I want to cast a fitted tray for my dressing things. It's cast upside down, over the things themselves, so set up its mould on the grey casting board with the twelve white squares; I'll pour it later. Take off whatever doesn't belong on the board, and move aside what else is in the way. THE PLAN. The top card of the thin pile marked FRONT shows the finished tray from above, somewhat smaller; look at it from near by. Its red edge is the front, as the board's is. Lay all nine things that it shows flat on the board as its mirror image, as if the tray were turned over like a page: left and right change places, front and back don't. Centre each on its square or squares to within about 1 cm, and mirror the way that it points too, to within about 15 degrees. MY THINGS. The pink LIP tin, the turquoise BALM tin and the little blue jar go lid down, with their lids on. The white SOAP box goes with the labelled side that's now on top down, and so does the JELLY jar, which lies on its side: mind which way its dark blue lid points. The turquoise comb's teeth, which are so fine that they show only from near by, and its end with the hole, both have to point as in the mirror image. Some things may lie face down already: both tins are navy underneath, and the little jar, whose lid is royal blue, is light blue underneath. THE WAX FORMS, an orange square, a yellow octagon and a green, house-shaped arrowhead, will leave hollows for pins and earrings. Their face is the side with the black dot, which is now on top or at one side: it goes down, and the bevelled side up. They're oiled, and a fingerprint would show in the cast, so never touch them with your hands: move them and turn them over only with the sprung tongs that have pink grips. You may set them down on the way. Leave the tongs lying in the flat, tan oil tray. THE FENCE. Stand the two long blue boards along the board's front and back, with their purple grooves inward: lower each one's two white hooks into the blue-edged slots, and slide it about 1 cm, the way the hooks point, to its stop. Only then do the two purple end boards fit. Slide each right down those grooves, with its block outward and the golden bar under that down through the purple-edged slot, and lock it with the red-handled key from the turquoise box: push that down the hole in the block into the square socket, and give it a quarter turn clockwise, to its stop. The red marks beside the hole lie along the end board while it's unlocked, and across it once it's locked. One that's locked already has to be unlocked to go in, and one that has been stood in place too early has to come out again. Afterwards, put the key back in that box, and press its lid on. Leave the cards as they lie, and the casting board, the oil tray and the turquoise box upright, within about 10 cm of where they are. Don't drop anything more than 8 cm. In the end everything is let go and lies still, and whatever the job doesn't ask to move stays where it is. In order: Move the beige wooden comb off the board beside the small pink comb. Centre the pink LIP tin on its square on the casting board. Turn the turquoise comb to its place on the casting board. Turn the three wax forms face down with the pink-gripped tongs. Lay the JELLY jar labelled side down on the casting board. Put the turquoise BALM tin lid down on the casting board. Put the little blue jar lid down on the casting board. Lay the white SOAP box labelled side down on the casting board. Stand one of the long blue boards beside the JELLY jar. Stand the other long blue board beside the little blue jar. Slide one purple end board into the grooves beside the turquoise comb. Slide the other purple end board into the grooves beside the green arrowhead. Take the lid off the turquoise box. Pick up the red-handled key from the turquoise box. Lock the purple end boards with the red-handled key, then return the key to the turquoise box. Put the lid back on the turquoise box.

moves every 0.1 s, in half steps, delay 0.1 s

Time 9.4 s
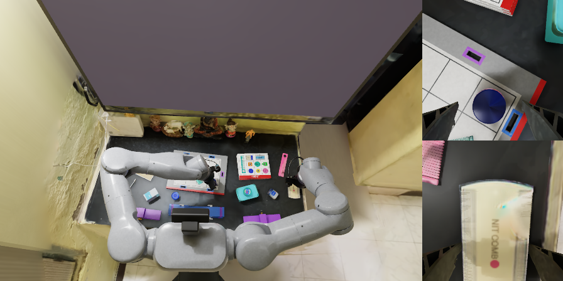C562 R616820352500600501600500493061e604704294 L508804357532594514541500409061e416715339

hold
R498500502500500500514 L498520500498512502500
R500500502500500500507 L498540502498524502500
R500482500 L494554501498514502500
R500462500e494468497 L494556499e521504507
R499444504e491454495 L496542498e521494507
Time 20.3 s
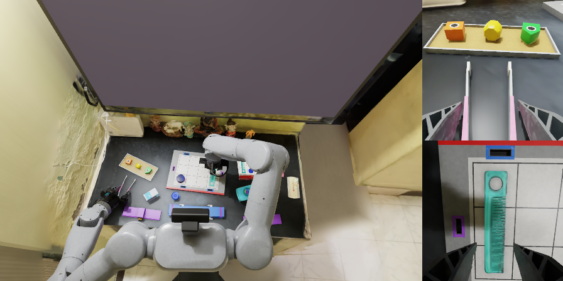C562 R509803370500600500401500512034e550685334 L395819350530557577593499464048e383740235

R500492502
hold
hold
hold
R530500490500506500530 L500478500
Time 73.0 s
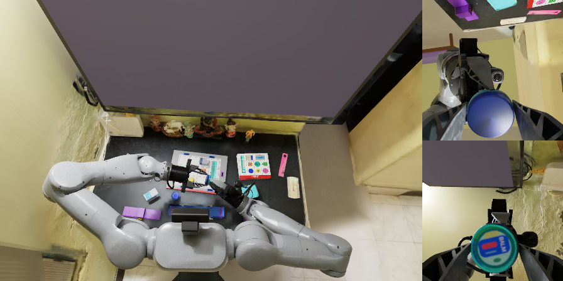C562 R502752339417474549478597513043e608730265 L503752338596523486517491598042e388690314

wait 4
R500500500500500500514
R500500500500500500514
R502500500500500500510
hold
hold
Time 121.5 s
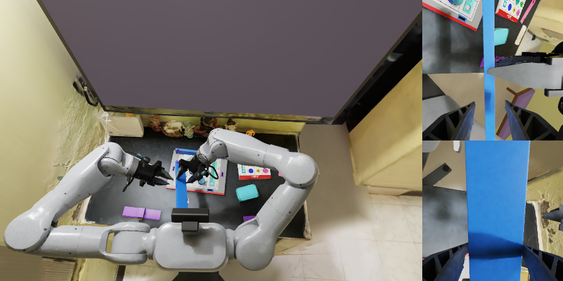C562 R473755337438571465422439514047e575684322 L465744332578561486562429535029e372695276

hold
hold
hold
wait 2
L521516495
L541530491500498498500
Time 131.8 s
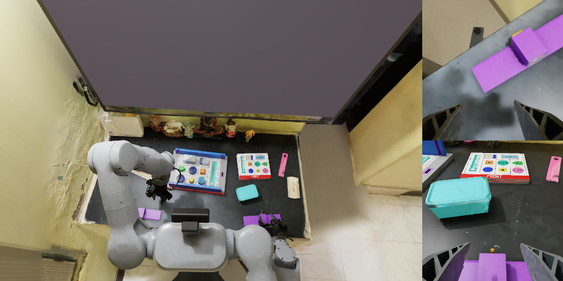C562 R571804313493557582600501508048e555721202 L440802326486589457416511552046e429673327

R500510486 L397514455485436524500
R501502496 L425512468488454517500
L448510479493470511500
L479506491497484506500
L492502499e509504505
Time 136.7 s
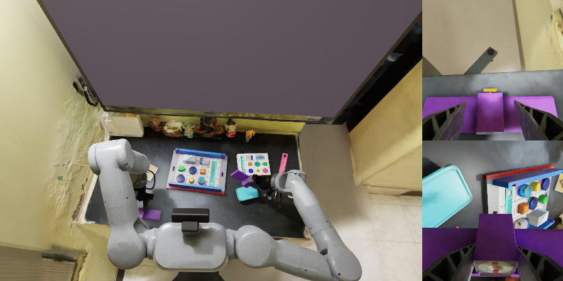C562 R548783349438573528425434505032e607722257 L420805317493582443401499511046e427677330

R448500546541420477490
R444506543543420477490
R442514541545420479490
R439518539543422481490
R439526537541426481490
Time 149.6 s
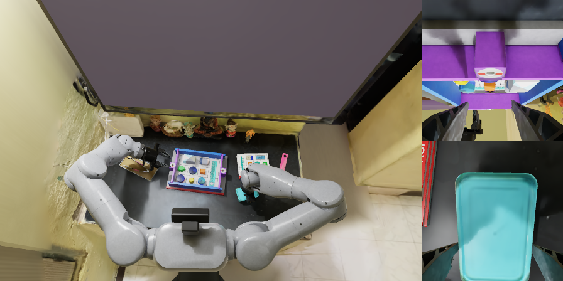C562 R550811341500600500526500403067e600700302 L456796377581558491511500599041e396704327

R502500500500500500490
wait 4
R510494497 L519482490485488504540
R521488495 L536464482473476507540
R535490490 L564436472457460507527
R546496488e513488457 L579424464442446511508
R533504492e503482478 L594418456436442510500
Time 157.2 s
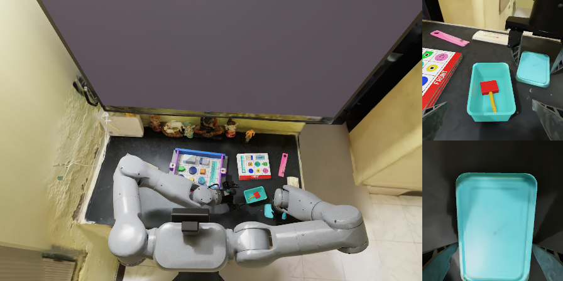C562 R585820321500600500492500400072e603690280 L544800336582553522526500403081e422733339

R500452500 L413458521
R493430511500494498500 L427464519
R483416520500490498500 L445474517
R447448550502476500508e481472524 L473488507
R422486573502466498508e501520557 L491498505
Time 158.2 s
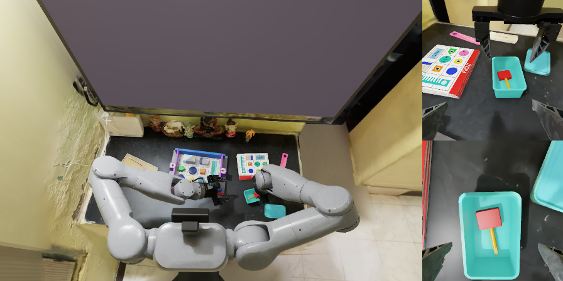C562 R564806339500600500524500403081e598687294 L527792341582553522526500403081e404723334

R494504501
hold
hold
hold
hold
R500504498500494500460
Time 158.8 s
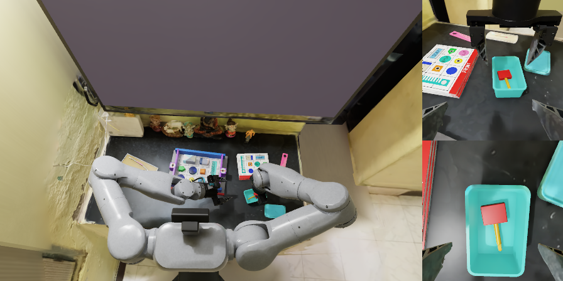C562 R562806340500600500526499404081e597687297 L527792341582553522526500403081e404723334

R500508498500488500460
R501512496500486500460
R501512496500484500469
R501512496500484500482
R502512498500484500493e481484520
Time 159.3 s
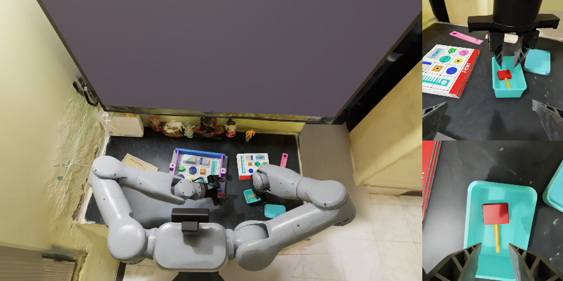C562 R562808340500600500537500407022e596687299 L527792341582553522526500403081e404723334

R502536496500490500500e479496538
R506556497
R503554492
R501540494
R501520496498500500481e487502523
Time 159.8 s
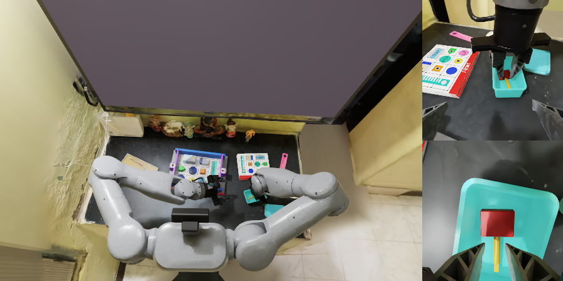C562 R562818340500600501543501409019e594689306 L527792341582553522526500403081e404723334

R500506498498500500481e488494515
R504500501500498498493
R502500498500500500495
R502500498500500500495
R500500500500500500495
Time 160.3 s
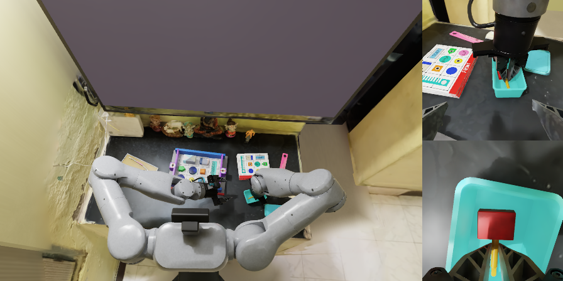C562 R562820340500600500543500410005e592689308 L527792341582553522526500403081e404723333

hold
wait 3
R500472500 L475490503505506507468
R500444500 L453480508511510511468
R482422498487518504495 L423462520520514519481
R465410493475538509495e487456476 L400456522525520525500
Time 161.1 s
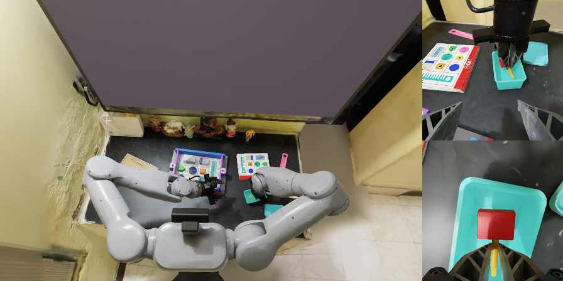C562 R561813338499600496540497408005e592686305 L521790341579558520519507402052e399717330

R448426497466552512495e484476502 L390446528529522528500
R442448495458562513495 L385444530531522528500
R440464492454566512495 L385442532531520526500
R440470492452568512495 L385442532529520528500e433476395
R438474496450566512495 L397458535531522528500
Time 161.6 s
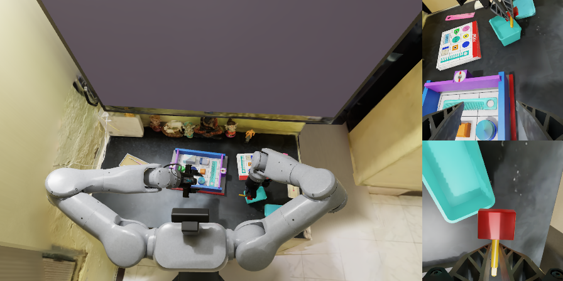C562 R546797333476591465490462408005e590684307 L492779346566573519491533406050e383701312

R437478500450566514495 L410472541531522526500
R439484506448568512495 L460500529516512514500
R440488509446568511495 L505520523506500503500
R440490511448568510495 L512522503
R440490513448568510495e498522516 L504510497
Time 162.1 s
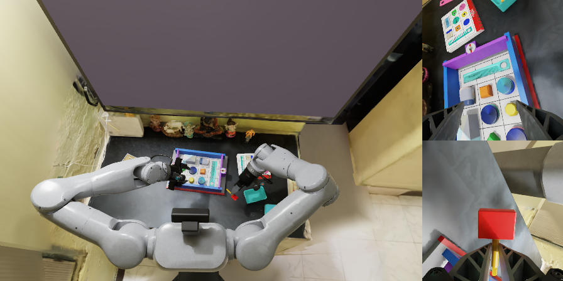C562 R528790334439565454451424458005e589692314 L479777353557578524474545415050e378699303

R440490515448568512495e492510515
R444496513449566508495
R442496513449568508495
R441496517449568508495
R441502523451568506495
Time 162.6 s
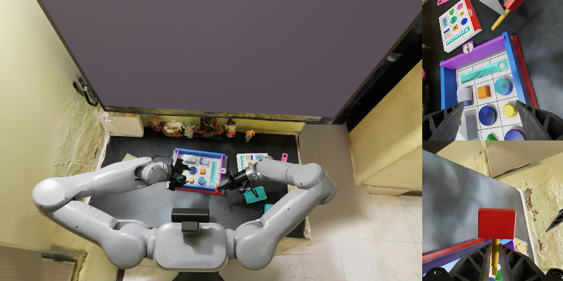C562 R511787341410539482457415531005e588695316 L480778353557579524474545414050e378699304

R440506525453568504495
R440508527453568504495
R438508528453566504495
R440512527457562503495
R442510525461558503495e490516517
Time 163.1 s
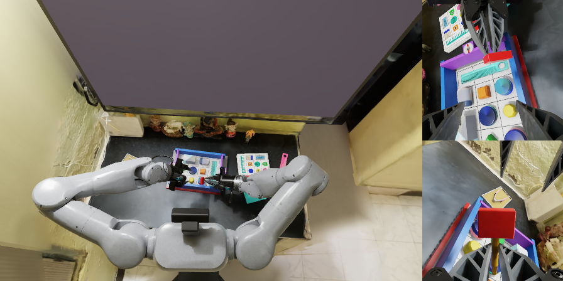C562 R496788352412536529501439579005e582692322 L480777353557579524474545414050e378699304

R454506514471540502495e501522510
R467502508481528504495
R483502506492514501495
R490500497
hold
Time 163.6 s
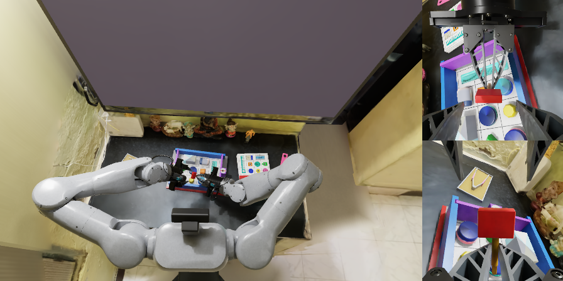C562 R488789356422542546526455585005e579695325 L480777353557579524474545414050e379699305

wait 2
L513520508501500504500
L528538516501498508500
L529544510
L527540507
L514524504500502500469
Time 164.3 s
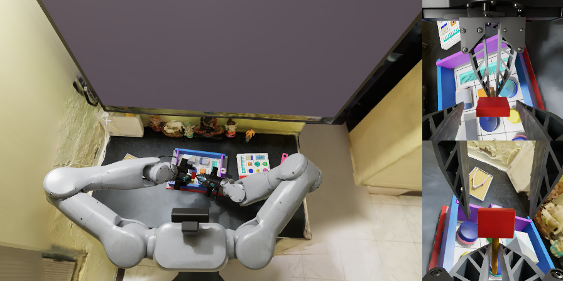C562 R488789356422542546526455585005e579695325 L484784356554580526474545415050e384698312

L504508499500502500469
L500500498500500500483
L500500500500500500489
L500500500500500500489
L500500500500500500489
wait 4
R500500500500500500514
R500500500500500500514
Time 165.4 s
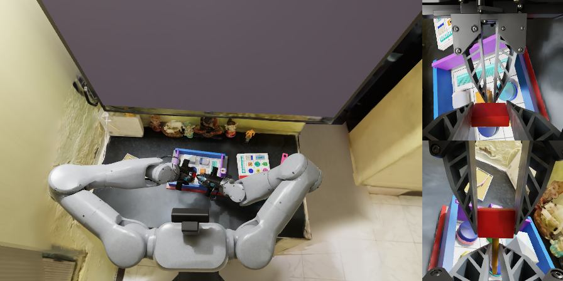C562 R488789356422542546526455585006e579695325 L485786356554580525473545415031e386698315

R500500500500500500510
hold
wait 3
R524488487
R545476476
R556480517507482491540 L479490509495496507490
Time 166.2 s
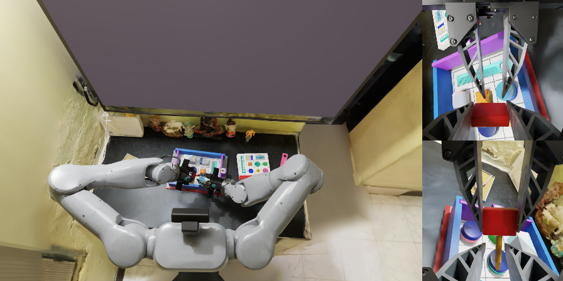C562 R490788354422543545525455586017e580694324 L485786356554580525473545415031e386698315

R559490560515460480540 L455480519490492517490
R549504607522452473538e475476509 L424480557479480536490
R531516621522448471519e457506539 L403488582469472553490
R516514597519460478508 L403486595471470555490
R510516568512474483500 L406490591471472553490
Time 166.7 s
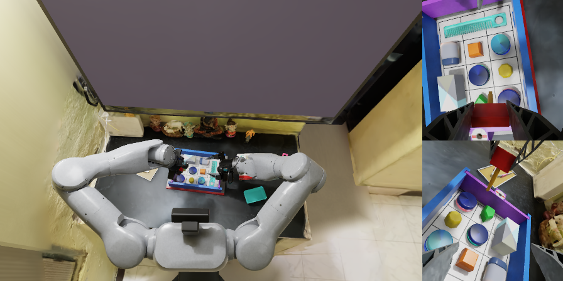C562 R500788371418554520483444581068e578688323 L468784366524596512478517404031e393690319

R504510531505488493500 L433506564479480538490
R500504512 L462518542489488523490
L482518512495496509490
Re508506497 L496508503e499510504
Re508506497
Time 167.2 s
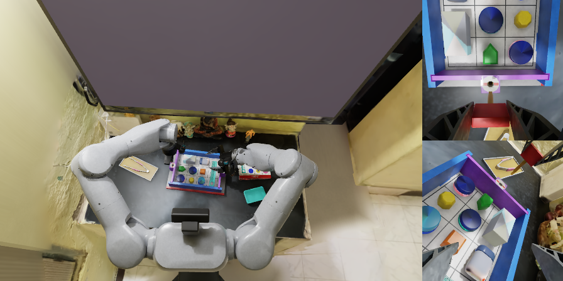C562 R501790376419557515473442577069e573689327 L456785377500600501488501401031e408685328

R502500502
R502500502
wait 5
L500516502
L500534502500500498490
L500538502
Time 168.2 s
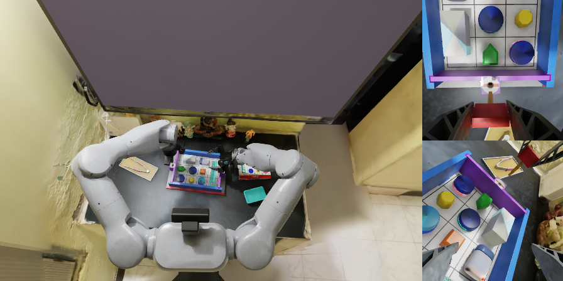C562 R501790377419557515474442577069e574690326 L456788377500600501488501401031e408687329

L498534502
L498524502
L500516500
L500512502
L500512502
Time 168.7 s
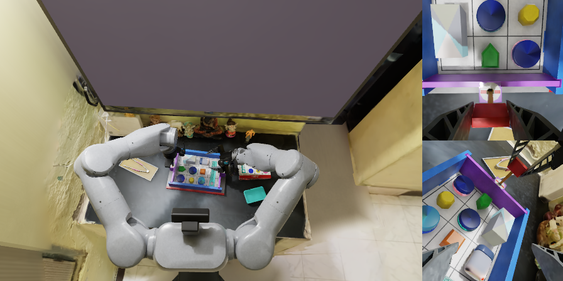C562 R501790377419557515474442577069e574690326 L456794377501600500488500401031e408691330

L500508502
hold
hold
hold
L499504504
L499508504
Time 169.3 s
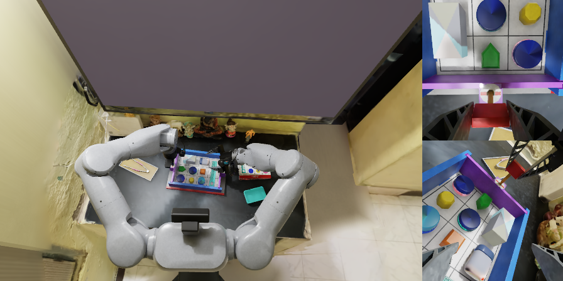C562 R501790377419557515474442577069e574690326 L456795377501600500488500401031e408692331

L500512502
L500512500
L500512500
L500512502
L500508502
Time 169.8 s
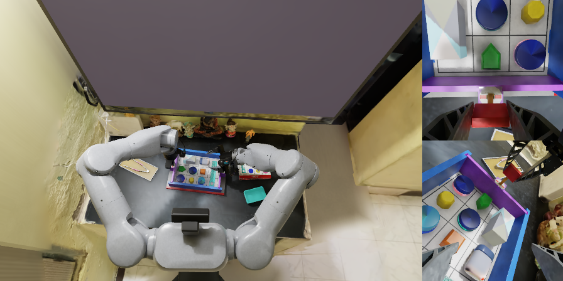C562 R501790377419557515474442577069e574690326 L456798377501600500488500401031e408693332

hold
hold
hold
L500500502500522498490
L500500500500546498490
L500500500502572500490
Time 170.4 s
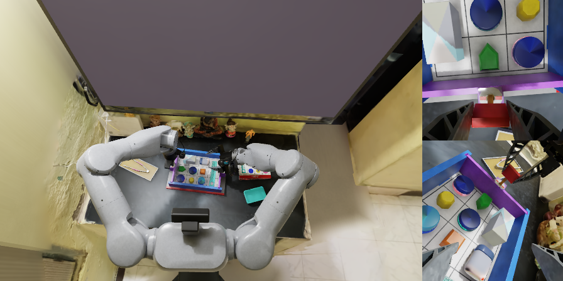C562 R501790377419557515474442577069e574690326 L456799378502600500477500403031e409693332

L502500500502592500490
L502500498500600500490
L502500498500602500490
L502500498500600500490
L502498498500600498490e490508499
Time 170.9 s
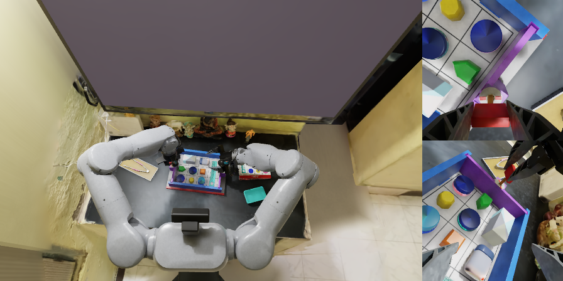C562 R501790377419557515474442577069e574690326 L455799377501600499410500457031e411690332

L502498496500596498490e482514498
L504500497500590498490
L504498497500566498490
L504498497498542498490
L504498497498500498490
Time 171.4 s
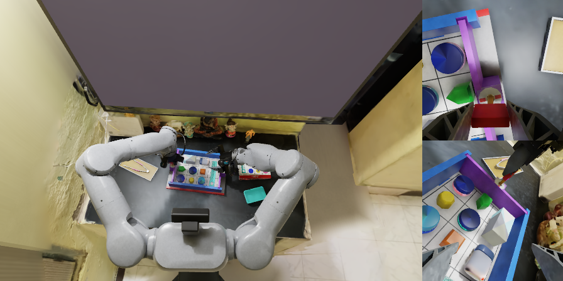C562 R501790377419557515474442577069e574690326 L455799377500600499406500534031e408692331

L506498499500462498490
L504498501500460500490
L504496501500468500490
L502486500500482500490
L502476500
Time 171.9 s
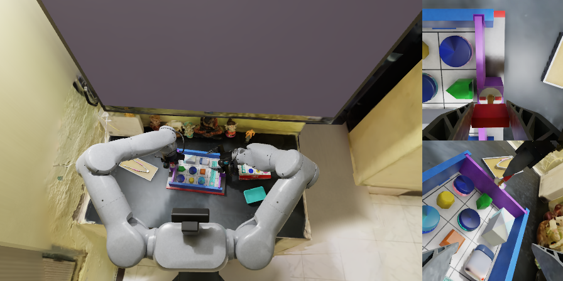C562 R501790377419557515474442577069e574690326 L456798377501600498401501510031e409691331

L502482500
L502494500
hold
hold
R522504487495504493513 L500478500
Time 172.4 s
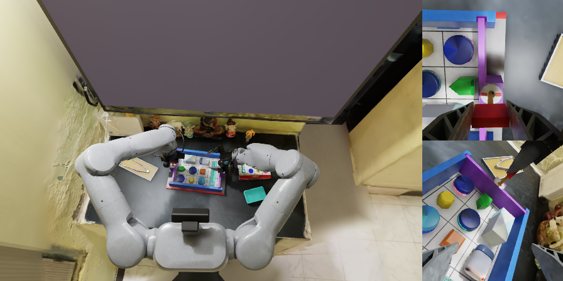C562 R501790377419557515474442577069e575689325 L456796377501600498400501509031e409689331

R544510471492508487513 L500458500
R575514453488516480508 L530444500
R594516439485520476500 L559440495
R603516432483522474500e545462431 L602458493
R605514433483522472500e544464427 L626480490502504500490
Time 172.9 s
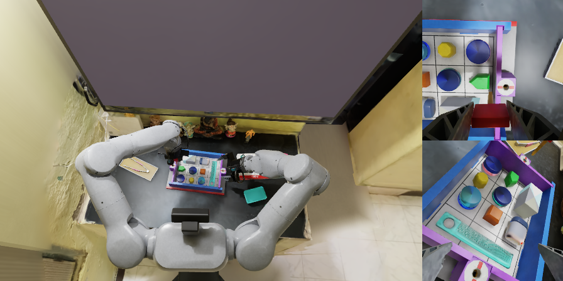C562 R518795366433572517474455586081e579682318 L464785376501600498400501508031e414684330

R603512432485524474500 L639490485502506500490
R605514433485524472500 L639492485e593514528
R606516431483522472500 L639492483e596522524
R606516431483522472500e504470454 L641492482
R608518431484522470500e503476460 L635492485
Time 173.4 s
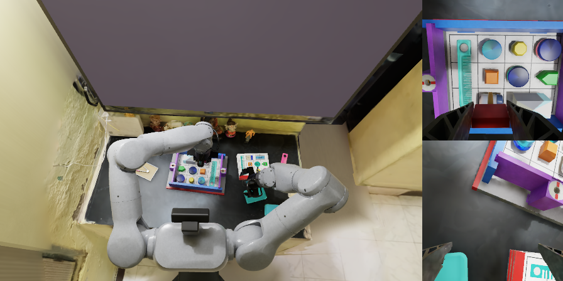C562 R547800348458589516484475596081e584674304 L499782372501600499400501510031e437685336

R606518431483522472500 L629492486
R606518429481522471500 L590506489500504500490
R608520429482522469500 L553520493
R601518432483520472500 L518516498
R595518435485520474500e500500498 L504506499
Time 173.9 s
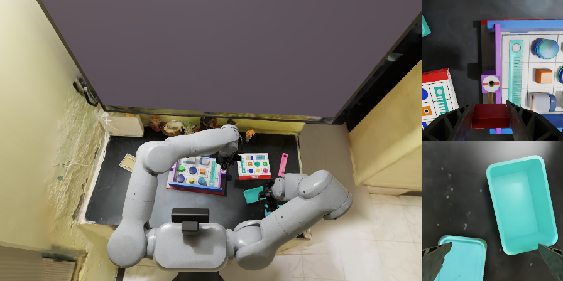C562 R575806330486599506499493600081e583669299 L522783369501600498401501512031e457691336

R571514451488516480500e506504497 Le493510505
R544510467492510487500 Le493512507
R522504485497504494500
R507502493
hold
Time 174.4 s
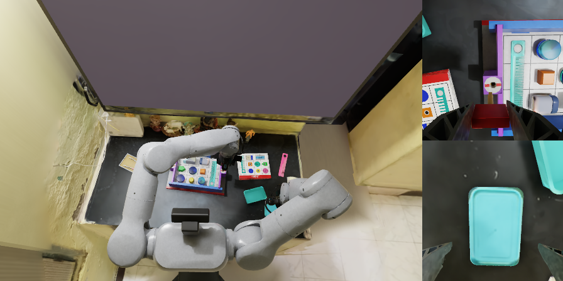C562 R588808321500600500508500600081e583669300 L522784369501600498401501512031e457692337

hold
hold
hold
hold
L498518500500496502490
L496534498498494504490
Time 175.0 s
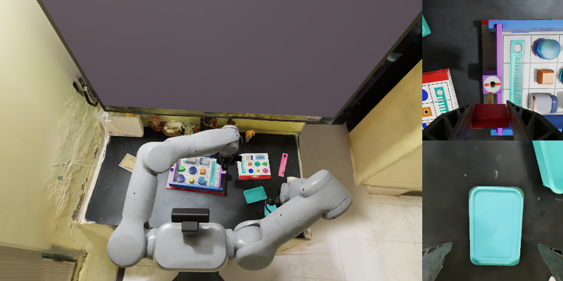C562 R588808321500600500508500600081e583669299 L522784369501600499401501511031e456693337

L497536496
L498532498498496502490
L500522500
L500516498
L502512500
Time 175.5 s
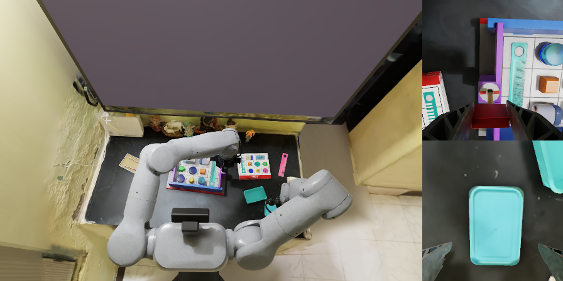C562 R588808321500600500508500600081e583669300 L521791369499600497400499508031e458697338

L500512500e495518505
L500508498e495516505
L502504496
hold
hold
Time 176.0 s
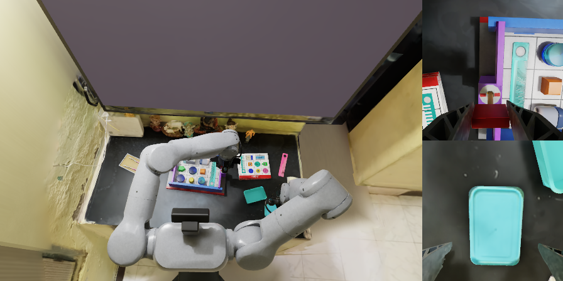C562 R588808321500600500508500600081e583669300 L521793369499600497400499508031e457699339

hold
L502504500
L502508500
L502512500
L500514500
L500514500
L500512500
L500508500
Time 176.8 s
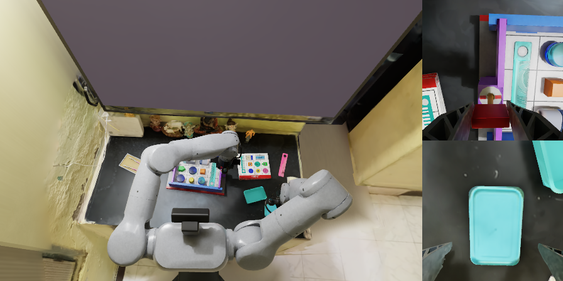C562 R588808321500600500508500600081e583669300 L521796369499600497400499508031e458701339

Le496510503
Le496508503
hold
hold
hold
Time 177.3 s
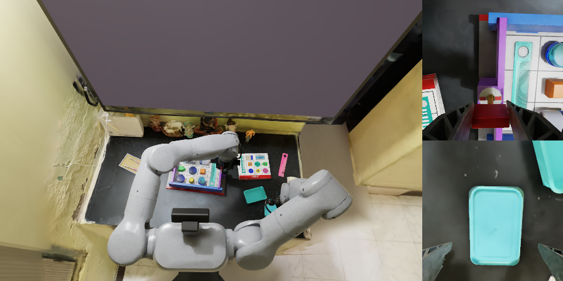C562 R588808321500600500508500600081e583669300 L521796369499600497400499508031e457702340

L500500500500478500490
L500500500500456500490
L500500502500432500490
L500498502500412500490
L500498502500404500490
L500500500500402500490
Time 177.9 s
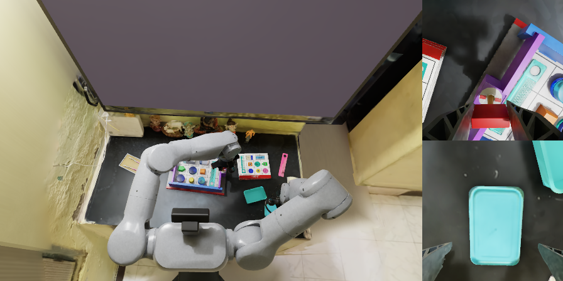C562 R588808321500600500508500600081e583669300 L522796369501600498413499450031e457703340

L500500500500402500490
L500500498498402500490
L500500498498408500490
L500500498498412500490
L502500498500436498490
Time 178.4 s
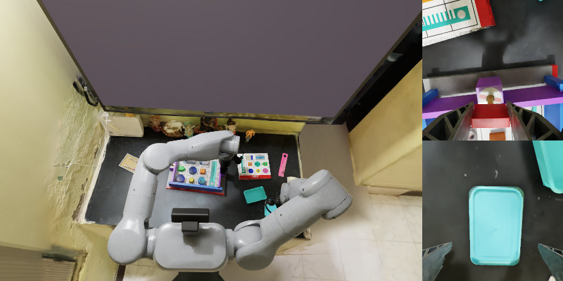C562 R588808321500600500508500600081e583669300 L522796370503600499486499401031e454706341

L496498501502452502490
L496498501501492504490e537444478
L498498502504526502490e537456478
L498498504504534502490
L498498500502534502490
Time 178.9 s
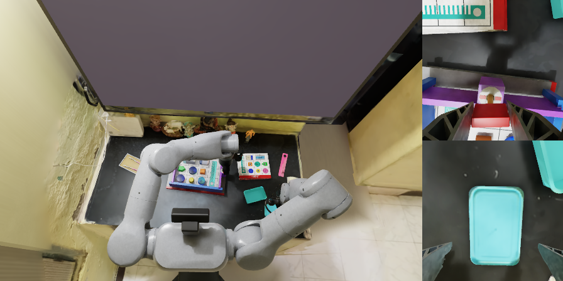C562 R588808321500600500508500600081e583669300 L522796370503600499499499400031e459697338

L498498500500518502490
L498500502
L500500502
hold
hold
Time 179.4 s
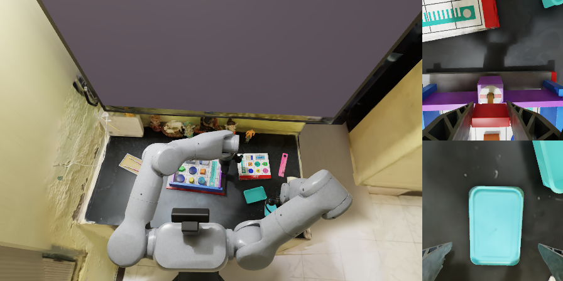C562 R588808321500600500508500600081e583669300 L522796370502600498488499401031e461695337

hold
hold
L502506500
L502510500
L500514498
